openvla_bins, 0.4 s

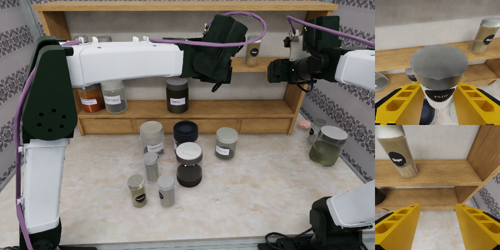R 294 -155 657, 1 -15 99, 100 0 -1, 62. L 66 -163 625, 6 -26 96, 99 11 -3, 43. Camera 530, 0 -82 -57

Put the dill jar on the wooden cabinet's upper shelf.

128 128 128 128 128 128 170 124 104 153 134 126 116 0
